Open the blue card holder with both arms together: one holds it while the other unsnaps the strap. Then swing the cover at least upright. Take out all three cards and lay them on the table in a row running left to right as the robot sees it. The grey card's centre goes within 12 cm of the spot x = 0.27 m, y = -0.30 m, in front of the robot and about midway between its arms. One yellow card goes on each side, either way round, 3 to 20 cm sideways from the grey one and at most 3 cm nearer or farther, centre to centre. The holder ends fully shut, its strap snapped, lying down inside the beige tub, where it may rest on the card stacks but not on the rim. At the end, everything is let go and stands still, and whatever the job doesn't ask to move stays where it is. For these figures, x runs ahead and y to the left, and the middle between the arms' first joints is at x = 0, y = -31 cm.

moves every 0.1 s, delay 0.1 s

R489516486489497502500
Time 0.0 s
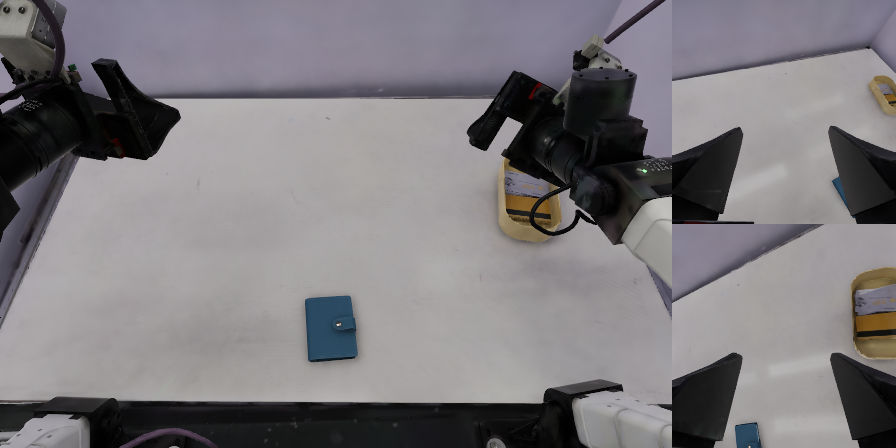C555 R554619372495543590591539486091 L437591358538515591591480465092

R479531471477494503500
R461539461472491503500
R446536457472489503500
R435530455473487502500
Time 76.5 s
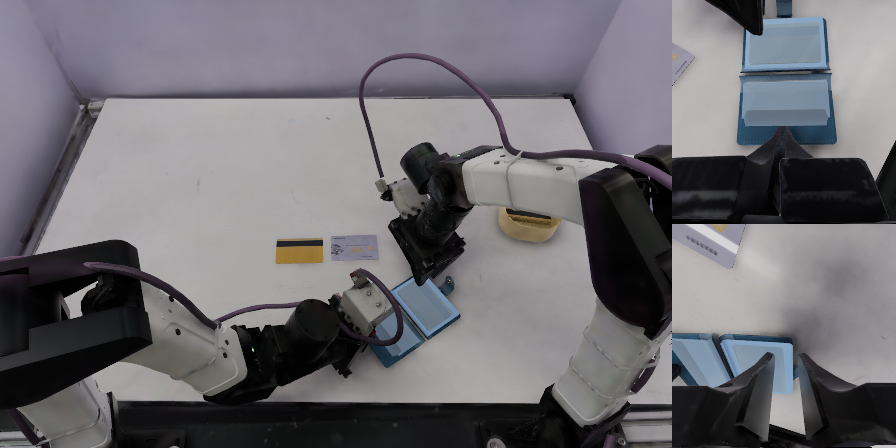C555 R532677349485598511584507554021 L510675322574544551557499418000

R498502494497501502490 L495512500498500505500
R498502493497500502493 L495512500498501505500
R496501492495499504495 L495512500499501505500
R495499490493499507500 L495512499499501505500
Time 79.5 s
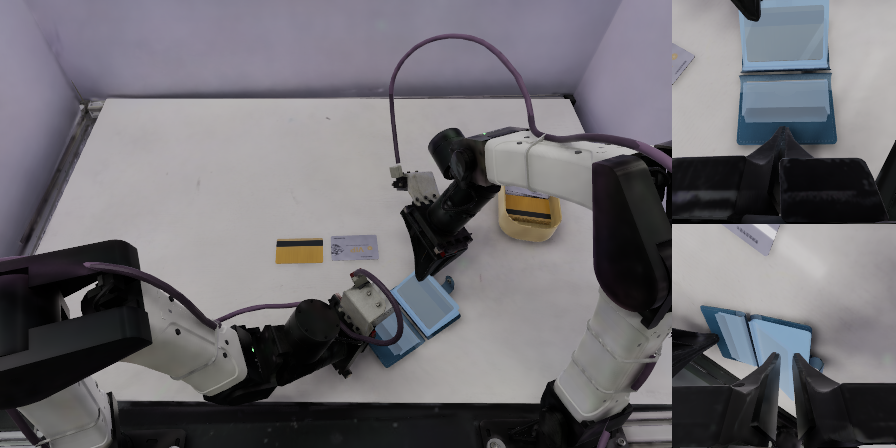C555 R531671347462592496580535549011 L510675322574544551557499418000

L495512500498501505500
L495512500499501505500
L495512500499500505500
L495512500499500505500
R486484490493501514508 L495512500499500505500
R474469481485502527508 L495512500498501505500
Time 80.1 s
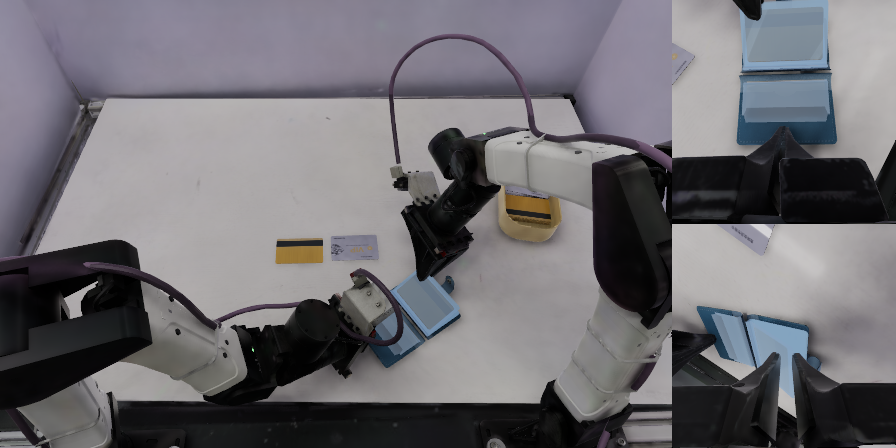C555 R531671347462592496580535549012 L510675322574544551557499418000

R473470486491504522512 L489502498495502513500
R478474495500507512507 L483492497492503521500
R477477496509508501514 L479472495495501514500
R474478492514509496510 L481450495501499500500
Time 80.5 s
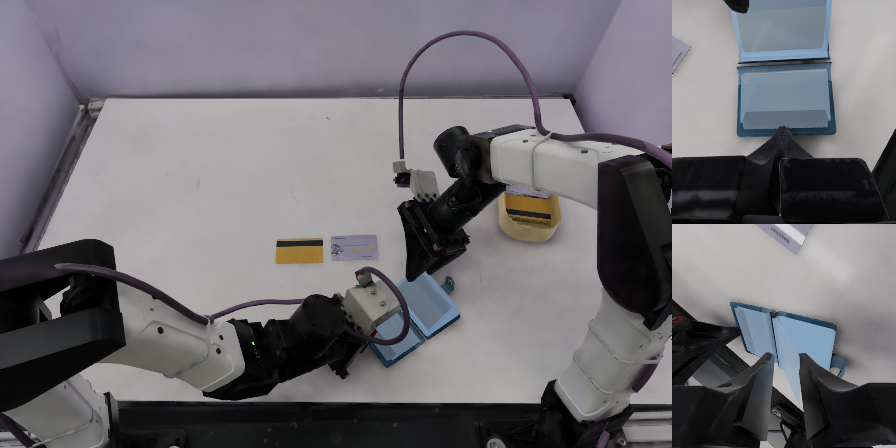C555 R525665345450586494577548543027 L505676319567559545555501416000

R469485483514508492517 L478444492506498489500
R468493481513507489511 L479442491509497482500
R467503481510506488518 L482449490509498481500
R467511481508505488511 L487454491508498481500
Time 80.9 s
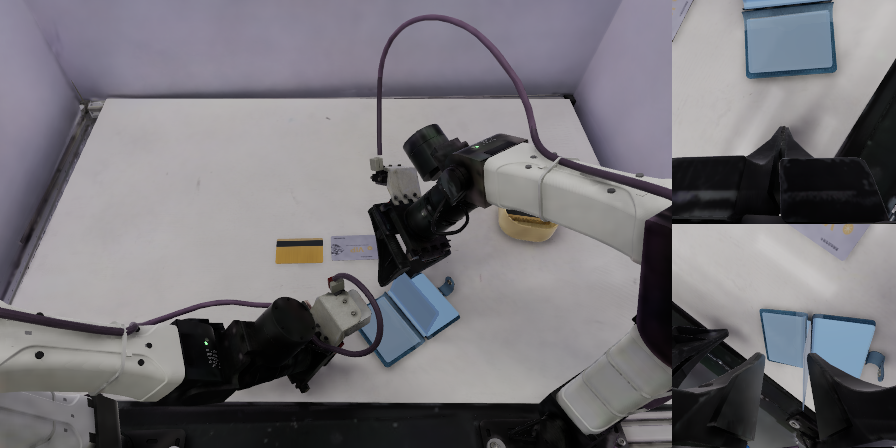C555 R513660338456590507580535549046 L490670311565562544554503416000

R470519481505503489514 L505459501508498481500
R472524482502502489507 L519462508507498481500
R478532485497500491507 L526467513507497483500
R482536488494499492500 L527469514507497484500
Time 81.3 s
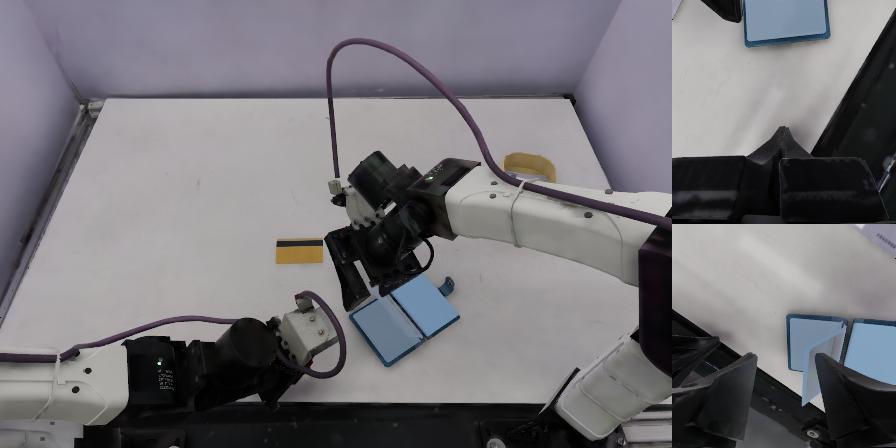C555 R503665329465593508582526551060 L484671307566562543553503415000

R490531494493502493500 L529465515507497483500
R495524497493505493500 L531460515508497481500
R499505499491523491500 L532457516508497480500
R502490500489540488500 L532455516508497479500
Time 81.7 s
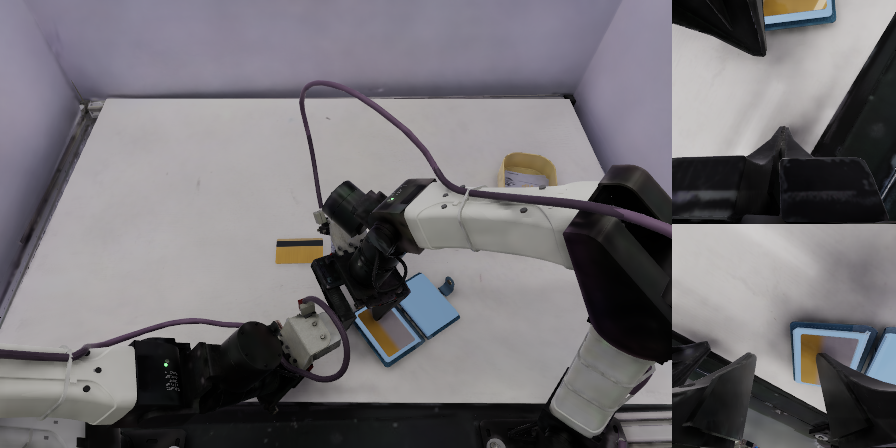C555 R502674327473596500586524545062 L483673307564564543553504415000

R512478501488555487505 L532455516508497479500
R523473502488565485505 L532455516508498479500
R538481504489571485512 L544451520509499477500
R548484508491575485509 L555449523509501476500
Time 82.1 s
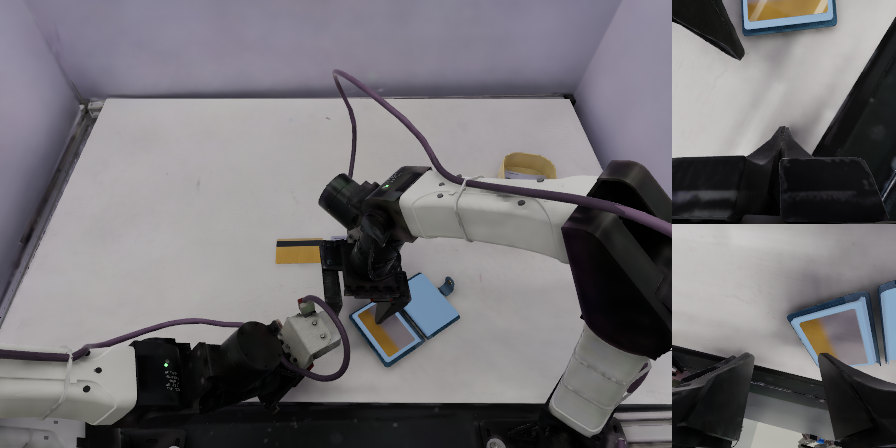C555 R504669326484599500599516494069 L484672308565562544554503416000

R551493510495575486515 L568454531508501478500
R555506504495573486509 L572464537507501482500
R543518498495563486515 L567473536506501484500
R528522497496554488510 L561478532506502484500
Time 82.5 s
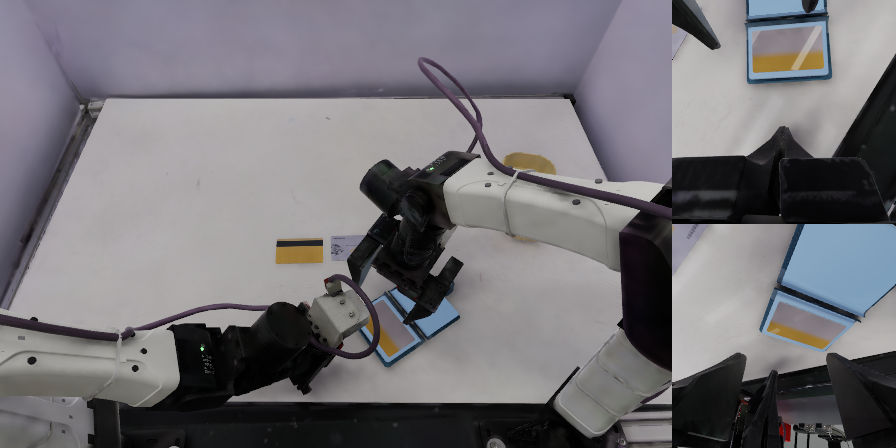C555 R516667330495600504573506431085 L498670316566558547556502417000

R514520497498532491507 L547482523506502486500
R509519496498515495500 L537484519505502488500
R508516494498504495500 L529479514505502488500
R509515492497501495500 L526474512506502487500
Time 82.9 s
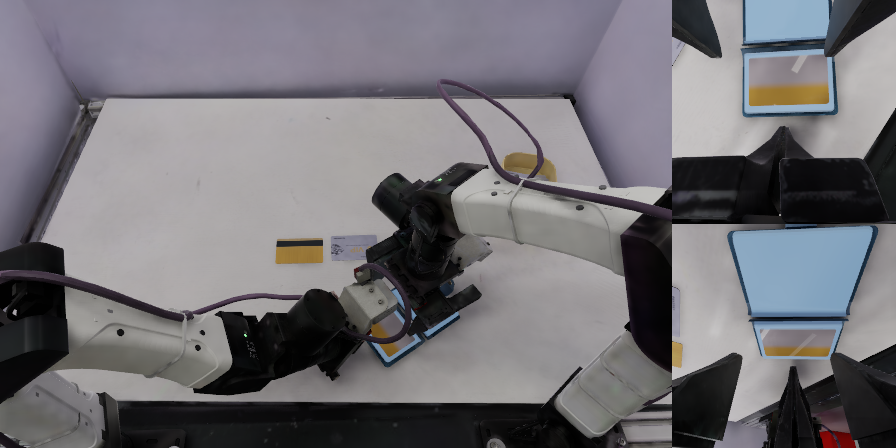C555 R517670331499600503553503415091 L504674320566559547557502418000

R509513492497500495500 L524472511506503487500
R509513492497500495500 L524472510506503487500
R509512492497500495500 L523472510506503487500
R509511492497500495500 L523473510506502487500
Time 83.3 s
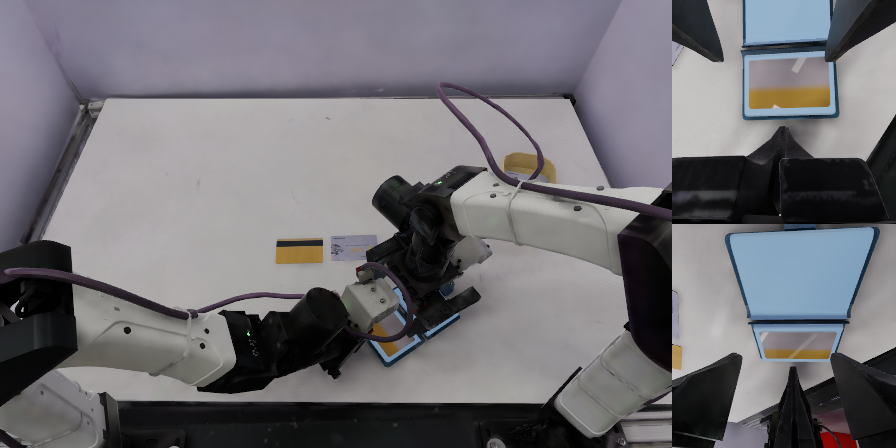C555 R518670331499600503553503415091 L504674320566559546556502417000

R509511492497500495500 L522474509505502488500
R509511492497500495500 L518478507504502490500
R508509493497500495500 L513484505503501492500
R505505496499500497500 L508490503502500494500
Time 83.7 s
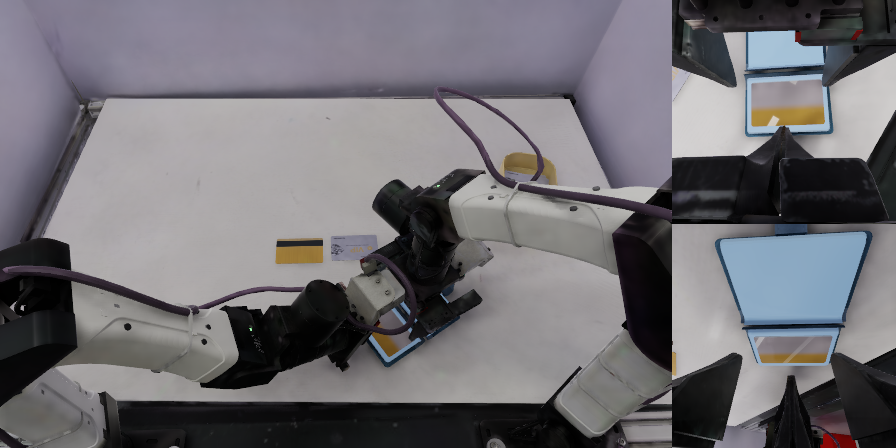C555 R519673329502600501553500415091 L509668322571552547555501416000

R503502498 L504495501501500496500
R503500499 L502498500
R501499499
L498503499
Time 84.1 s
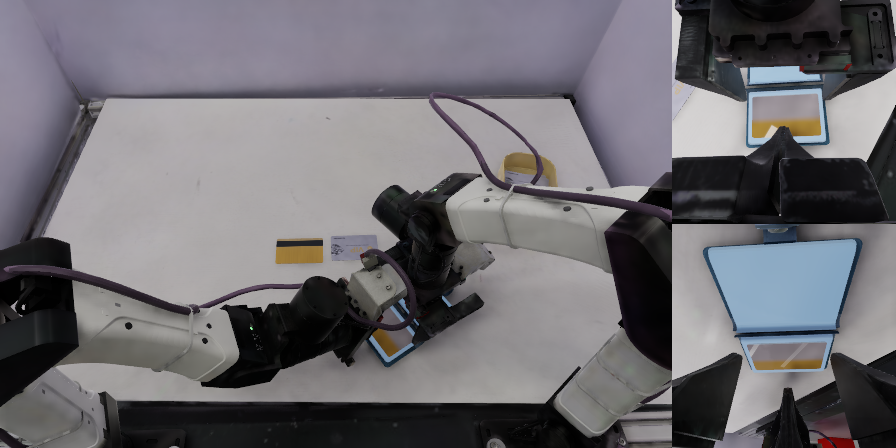C555 R520674329504600501553499415091 L511666323574548548555500416000

L497504499
L497504499
L497504499
L497504499
L497504499
L497504499
L497504499
L497504499
R499499500500497500500 L499504500500498499500
R498500499501495501500 L502503501501497497500
R498502500501496501500 L502509500501497498500
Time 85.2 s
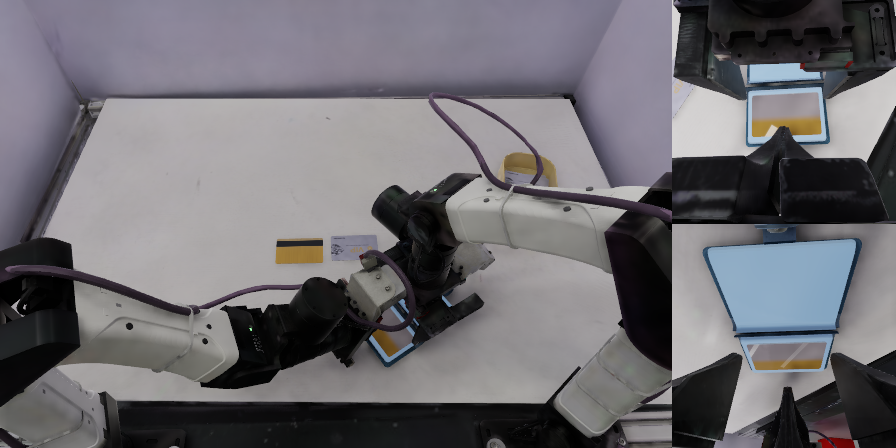C555 R520674329504600501553499415091 L510668323573548548555500416000

R498504501 L502513500501497498500
R498506501 L502510501501497498500
R498507502 L503506501501497498500
R498508502 L505503501502498497500
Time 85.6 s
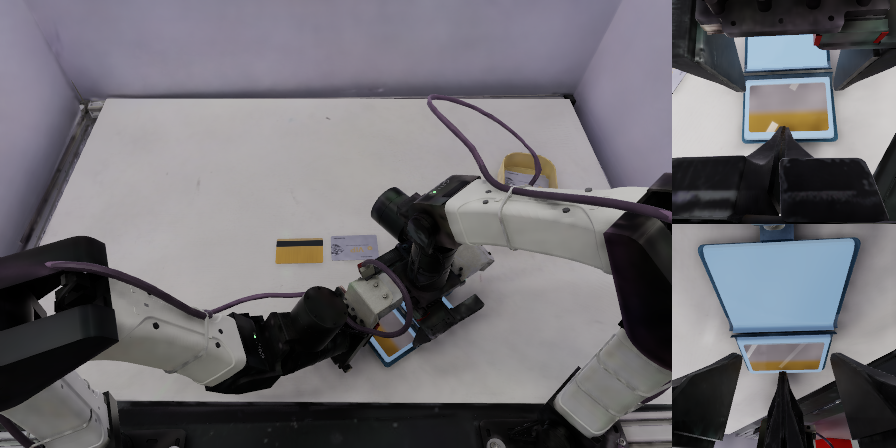C555 R520674328504600500554498416091 L509674323571550549556500417000

R498508503 L506503500502499496500
R497508503 L504506499502499497500
R497507503 L502508498
R498507503500499501500 L499511497500499501500
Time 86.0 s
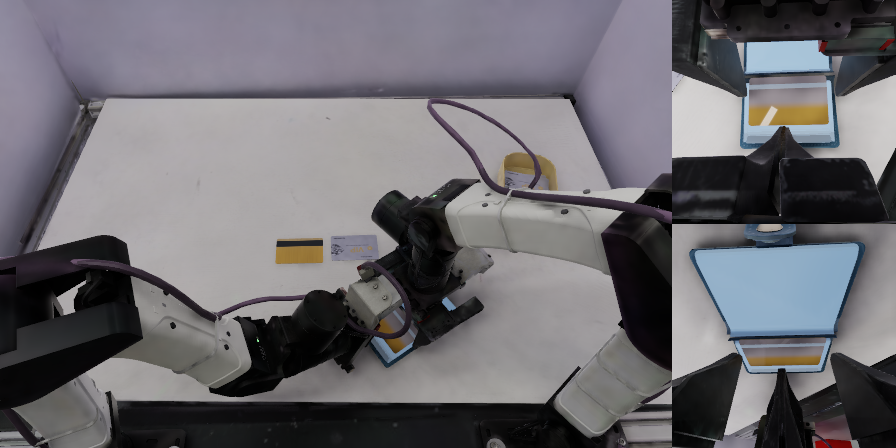C555 R520675328504600501554499416091 L511674324573546550557499418000

R498508502 L497512496
R499507502 L492514493499499504500
R499508501 L488516491498499505500
R499508501 L488516491498500506500
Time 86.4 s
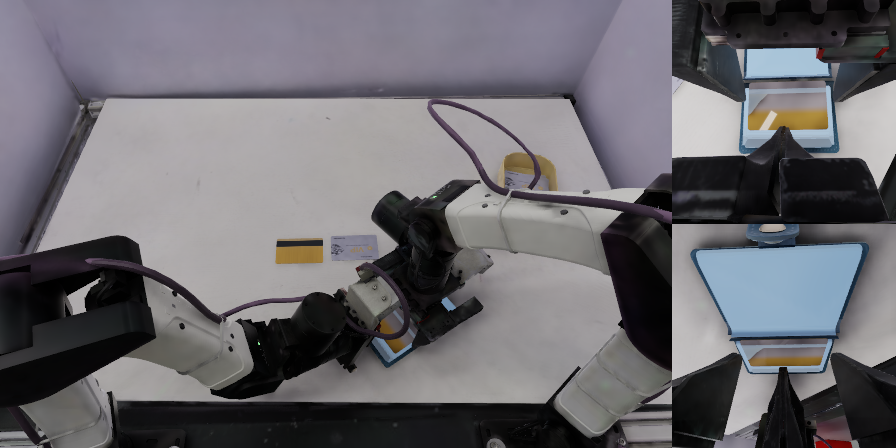C555 R520676328503600501554499416091 L511674324574544551557499418000

R499507502 L489516492497500506500
R498507502 L490516492497500507500
R498507502 L490516492497500507500
R499508501 L490516492497500507500
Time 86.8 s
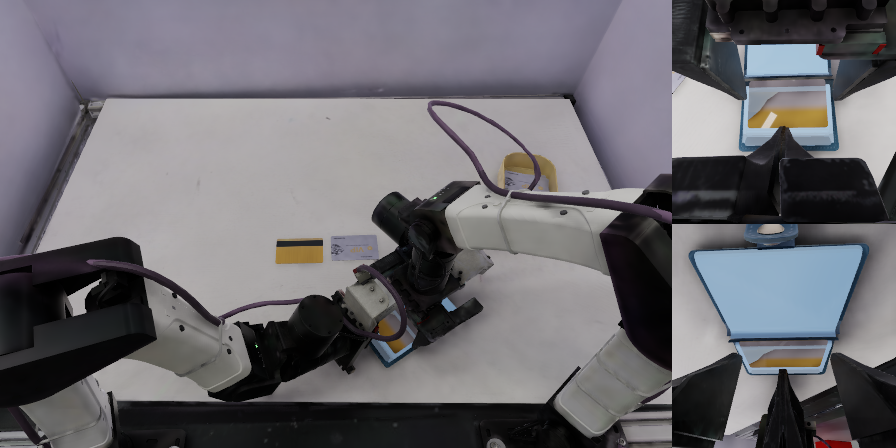C555 R520676328503600502554500416091 L511674324574543551557499418000

R501507499 L490516492497500507500
R501504499499499500494 L490516493497500507500
R501503499499499500494 L490515493497500507500
R501503499499499499489 L491515493497500506500
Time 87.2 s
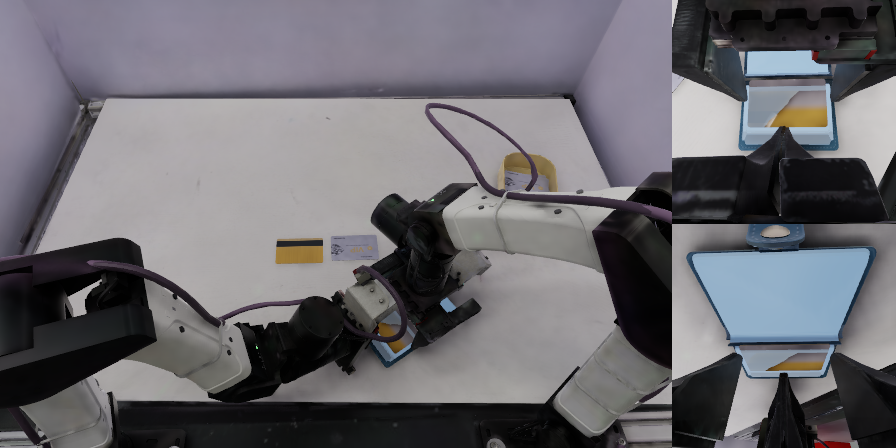C555 R520677328503600501555499416087 L511674324574543552558499418000

R500503500500500500490 L491514494497501506500
R500503501500500500491 L492513495498501506500
R500503501500500500493 L492513495498501506500
R501503500500500499494 L492513496498501506500
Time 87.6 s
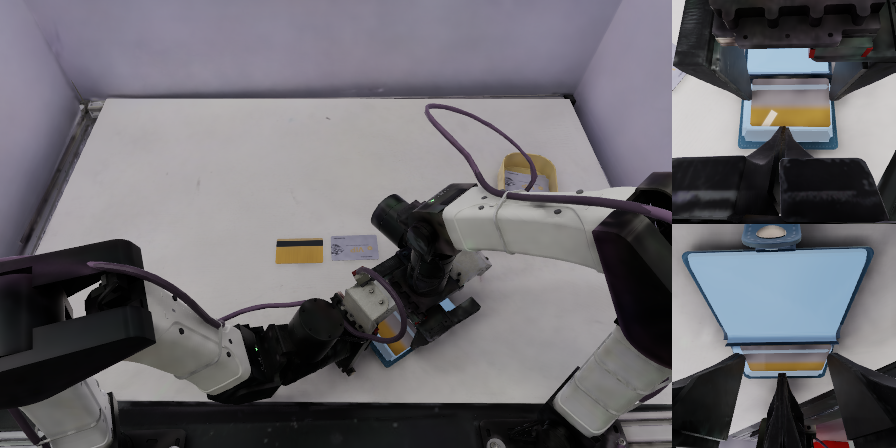C555 R520677328503600500555499417084 L511674323573543552558499419000

R501503499500500499494 L492513496498501506500
R501502499500500499504 L493513496498501505500
R501502499 L493512496498501505500
R501502499 L493512496498501505500
R501502500 L493512496498501505500
R501502499 L493512496498501505500
R501502499 L493512497498501505500
R501502499 L493512497498501505500
R501502499 L493512496498501505500
R501502499 L493512497498501505500
R501502499 L493512496498501505500
R501502500 L493512497498501505500
R501502500 L493512497498501505500
R501502499 L493512497498501505500
R502500498499500499500 L493512497498501505500
R503497496498501498500 L493512497498501505500
R502495496498500498500 L493512497498501505500
R501493498499499499500 L493512496498501505500
R503491499 L493512497498501505500
R504489500 L493512497498501505500
R508488502499498499500 L493512497498501505500
R511486503499497499500 L493512497498501505500
R517482505499497498500 L493512497498501505500
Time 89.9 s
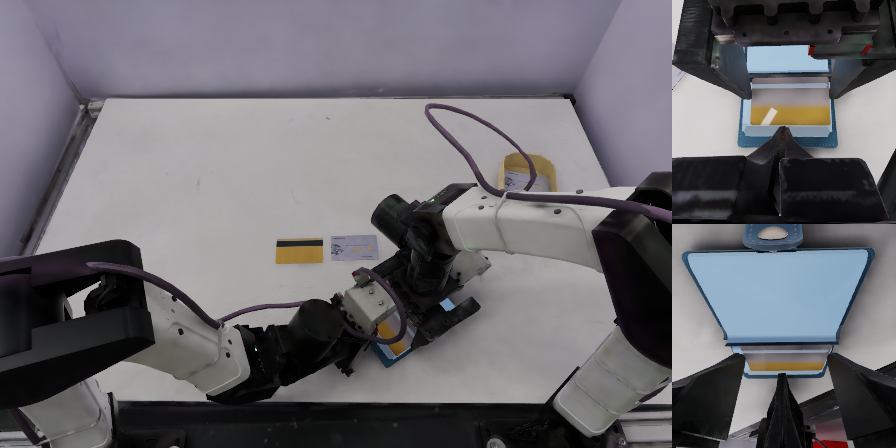C555 R520677328503600500557498418084 L510674323573543552558499419000

R522478507499497498500 L493512497498501505500
R527472511499496498500 L487498494495501510500
R531466514500495498500 L480485492493501516500
R525463525501486500500 L487480494491499511514
